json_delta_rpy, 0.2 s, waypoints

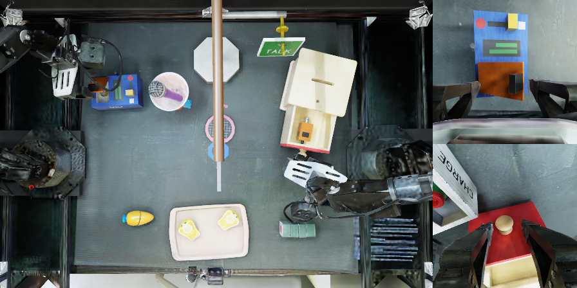R 7 -235 69, 32 5 -95, 30 94 15, 33. L 205 320 107, -20 -27 -94, -98 -5 22, 59. Camera 19 -3 861, 4 0 -100, 0 -100 0

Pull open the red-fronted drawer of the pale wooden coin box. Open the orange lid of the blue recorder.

{"right": {"position": {"x": -2.1, "y": -1.6, "z": 8.9}, "rotation": {"roll": 9.3, "pitch": 6.0, "yaw": -3.4}, "grip": 0.53}, "left": {"position": {"x": 17.3, "y": -0.6, "z": 8.4}, "rotation": {"roll": 0.7, "pitch": -7.9, "yaw": 0.1}, "grip": 1.00}}
